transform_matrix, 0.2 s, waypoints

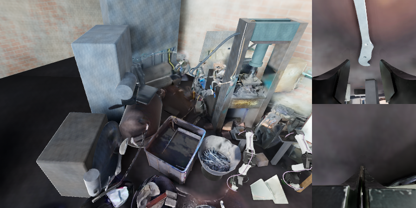R -258 -211 32, -23 -11 -97, -42 91 0, 0. L -244 296 33, 15 -4 -99, 37 93 2, 53. Camera -1257 1092 1836, 78 5 -62, 6 -100 0
right matrix: -0.876 -0.425 -0.229 -0.258 -0.410 0.905 -0.111 -0.211 0.254 -0.003 -0.967 0.032; gripper: 0.000
left matrix: -0.919 0.366 0.149 -0.244 0.364 0.931 -0.036 0.296 -0.152 0.021 -0.988 0.033; gripper: 0.053

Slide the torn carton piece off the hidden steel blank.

right matrix: -0.878 -0.421 -0.226 -0.257 -0.406 0.907 -0.112 -0.204 0.252 -0.007 -0.968 0.032
left matrix: -0.915 0.371 0.159 -0.244 0.371 0.928 -0.036 0.297 -0.161 0.026 -0.987 0.032; gripper: 0.054
